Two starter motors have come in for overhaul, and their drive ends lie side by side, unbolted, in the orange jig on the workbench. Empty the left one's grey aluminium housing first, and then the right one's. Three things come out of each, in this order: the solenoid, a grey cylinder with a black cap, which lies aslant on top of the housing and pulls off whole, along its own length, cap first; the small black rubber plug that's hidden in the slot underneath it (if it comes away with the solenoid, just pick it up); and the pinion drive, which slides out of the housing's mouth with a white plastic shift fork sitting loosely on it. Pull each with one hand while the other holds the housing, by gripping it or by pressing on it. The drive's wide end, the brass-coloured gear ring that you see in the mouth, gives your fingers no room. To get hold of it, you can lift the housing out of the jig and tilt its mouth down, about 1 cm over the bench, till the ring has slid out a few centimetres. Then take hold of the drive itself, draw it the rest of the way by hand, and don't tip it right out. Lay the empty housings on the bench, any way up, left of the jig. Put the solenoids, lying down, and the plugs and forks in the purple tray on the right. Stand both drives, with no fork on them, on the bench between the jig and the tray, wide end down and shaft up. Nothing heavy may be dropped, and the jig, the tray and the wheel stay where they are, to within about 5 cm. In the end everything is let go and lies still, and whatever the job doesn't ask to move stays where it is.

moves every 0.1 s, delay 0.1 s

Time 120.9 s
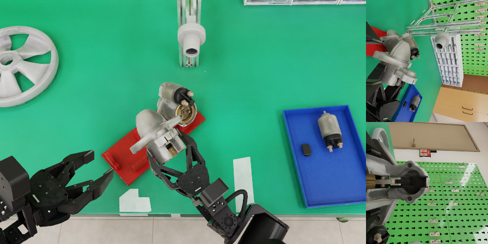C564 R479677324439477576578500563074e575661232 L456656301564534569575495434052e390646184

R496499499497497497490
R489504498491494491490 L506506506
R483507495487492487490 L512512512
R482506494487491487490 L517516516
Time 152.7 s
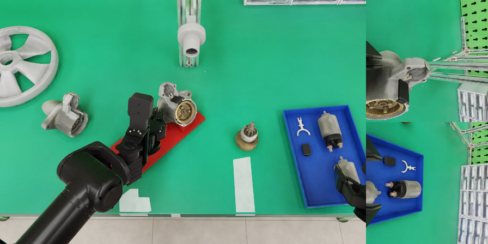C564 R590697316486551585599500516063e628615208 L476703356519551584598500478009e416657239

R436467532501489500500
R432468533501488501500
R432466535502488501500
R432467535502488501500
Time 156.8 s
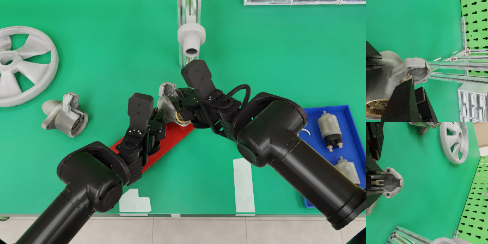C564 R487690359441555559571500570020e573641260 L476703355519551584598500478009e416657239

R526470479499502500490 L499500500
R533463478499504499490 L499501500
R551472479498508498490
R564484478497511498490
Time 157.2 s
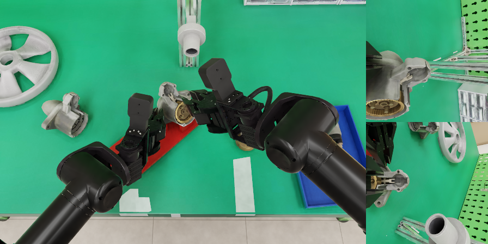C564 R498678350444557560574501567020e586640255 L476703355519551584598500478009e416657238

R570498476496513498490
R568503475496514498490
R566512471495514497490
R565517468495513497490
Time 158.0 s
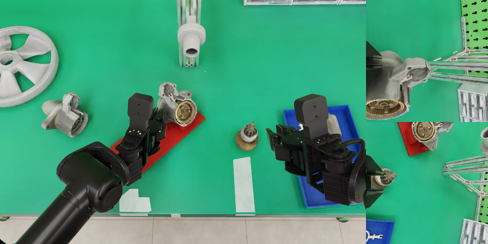C564 R548684329472567569594503535020e613637226 L476703355519551584598500478009e416657238

R559534460493513497490
R559533461494513497490
R550536466495511497490
R539540470495508497490
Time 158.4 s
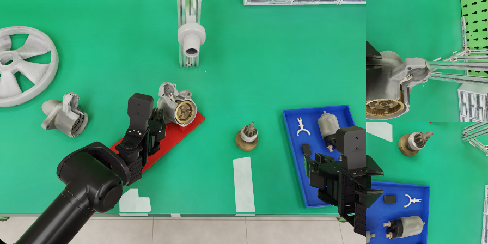C564 R568693318486571569598502518020e622630212 L476703355519551584598500478009e416657238

R522546481496504498490 L499501501
R510548490497502499490
R500539494
R498526498 L499500500
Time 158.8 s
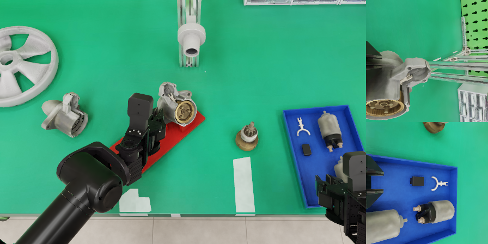C564 R579710311493574567599499511020e621631206 L476703355519551584598500478009e416657238

R499512501500500501514 L499498500
R499505500500500501513 L499498500
R500500500501500500509 L499498501
L500498501
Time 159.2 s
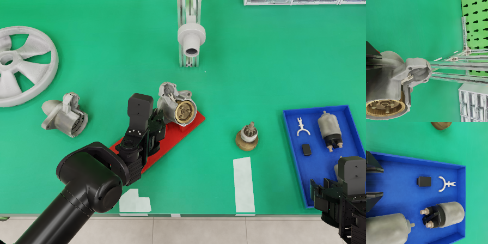C564 R579717310493574567599500510030e619635206 L476703355519552584598500478009e416657238

R499501498 L500499501
hold
L500500502
hold
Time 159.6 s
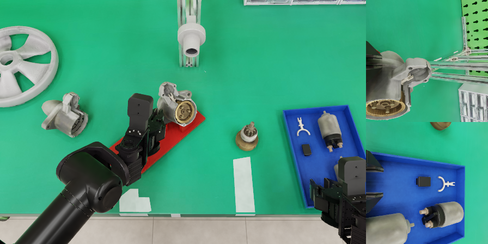C564 R579717310493574567599500510031e619635205 L476703355519551584598500478009e416657238

L500499501
R500490499 L499491497
R501479498 L498483494
R500460499500499500500 L499472490501502499500
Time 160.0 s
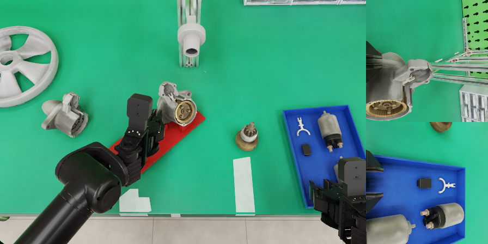C564 R578715309493574566599501510031e620633205 L474702354518552583598501479009e415657238

R497448499 L499467487501502498500
R480449513502494499500 L494466479503505497500
R463458525503489499500 L491467472504509497500
R448462538504487502500 L487469465504510497511
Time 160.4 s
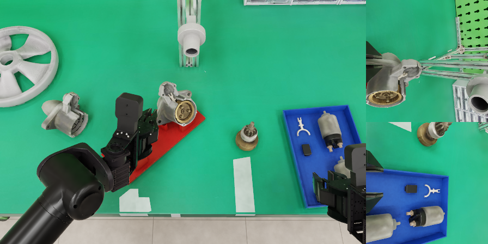C564 R573698310489575565599500516031e623627209 L472690347524550583596499473008e406654233

R441464544505487502500 L487468463504510497511
R438465546505486503500 L486469462504511497516
R437464547505486503500 L486469462504511497510
R439467545504486502500 L485470461504511497514
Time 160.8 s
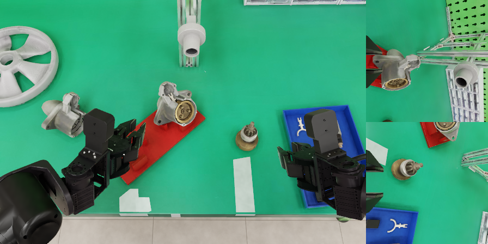C564 R550687324475573564594501535031e614636225 L467678332538545581591497459023e389646222

R437471542504486502500 L486471460503511497509
R436481538504486502516 L485472460503511497514e465455469
R435490533503486502516 L486471461503511497509e467445472
R434506525503485502540 L486474461503510497513
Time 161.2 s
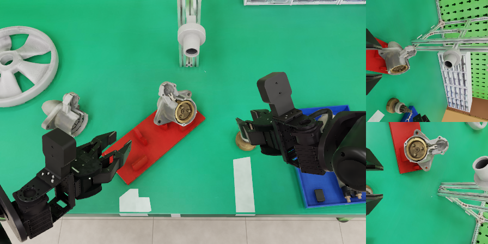C564 R526680339461570560585501553039e600639245 L460666317552539576584495445038e375629210

R433516521503485502532 L488480466502509498509
R459514509501492501521 L494492473500507500506
R467516509500494500525 L496493477500506499505e502503470
R465525515501493500520 L495489481500505498500e506515463
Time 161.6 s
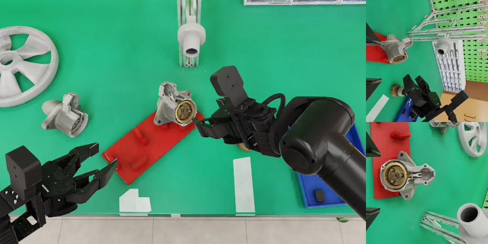C564 R505686345450567555575501566076e587640255 L456658306561535571577496436049e367611203

R468527511500495500514e471507510 L496491491
R482522508e479507504 L499494498
R493511505 L501497500
R498505501 L501497500
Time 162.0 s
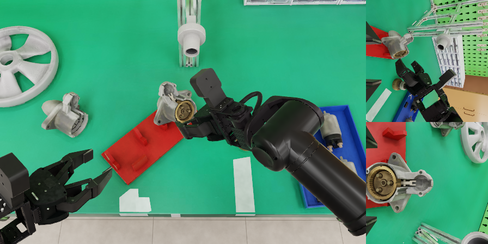C564 R495694350448567553572501570093e578642258 L455657302563535569575494434052e368614196

L502497500
L502497500
L501497500
hold
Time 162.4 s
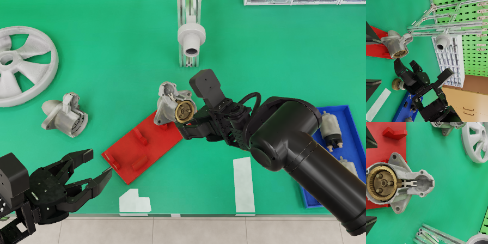C564 R495695350448567553572501570093e578642258 L455656302564535569575494434052e368614196

hold
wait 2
R496504504
R492509509501499501500
R485516515
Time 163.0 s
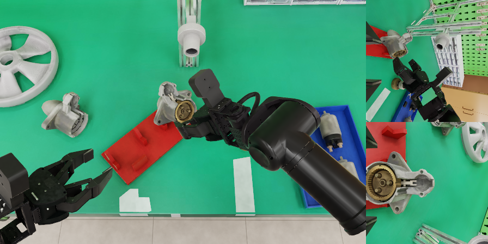C564 R494696351447567553571501570093e576642259 L455656302564534569575494434052e368614195

R482521519
R482518516
R485515513
R490511511
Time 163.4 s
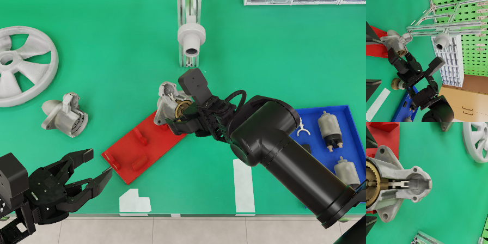C564 R488704357447566553571501571093e566641262 L455656302564534569575494434052e368614195

R492509508
R496503505500500500460
R499500502500500500460
R500498501500500500460
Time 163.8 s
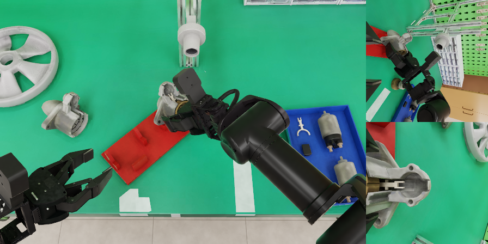C564 R485707360447566553571501570080e561641263 L455656302564534569575494434052e368614195

R499499500500500501460
R499499500500500501460
R499499500500500501460
hold
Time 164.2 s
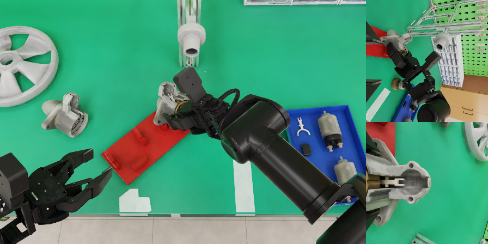C564 R486707360447566553571501570074e561640263 L455656302564534569575494434052e368614195

Re502496503
Re502496503
hold
R499491503
R497484504
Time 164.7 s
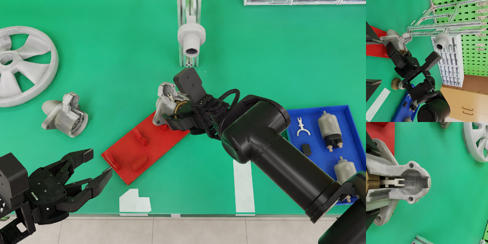C564 R485707360446566552571502571074e562640264 L455656302564534569575494434052e368614195

R495472503503500502490
R493461502506501505490
R493455490513502512490
R494457475519502516490
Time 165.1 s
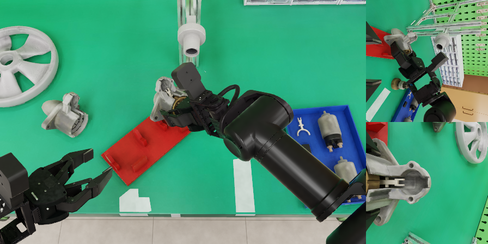C564 R484697359445562556571500570074e566641262 L455656302564534569575494434052e368614195

R496468459522503520490
R496475452524503523490
R495481447524503524490
R496483446523503524490
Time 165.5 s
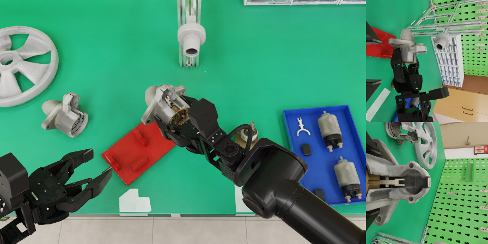C564 R482682345435521573574496567074e579653244 L455656302564534569575494434052e368614195

R495486451520503522490
R496488458518503519490
R497489471513502515490
R498491481508502511490
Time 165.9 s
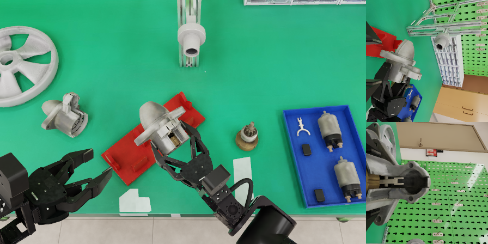C564 R481676328437481575577497564074e575662229 L455656302564534569575494434052e368614195

R497498492501500503490
R494502497495498498490
R489506497489495492490 L506506505
R484510494486492488490 L512512510
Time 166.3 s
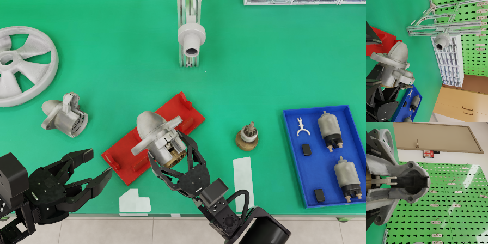C564 R479680324436485575576498565074e574663227 L456656303564534569575495434052e368613197

R483508493486491488490 L517518512
R490498497493495494490 L511514508
R489498498493495494490 L511514512500500501500e508529507
R489502498491495494490 L513514514
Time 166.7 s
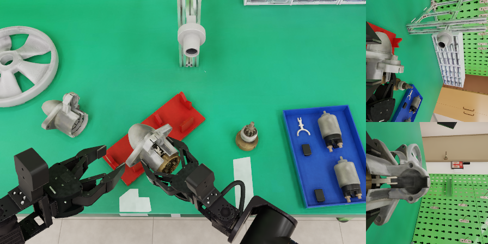C564 R474688321429510570570498572074e581660230 L460662306564535569575495434052e368612208

R489498498494495495490 L517511515
R493491501 L509505510
R496490501 L503501503
R497491501
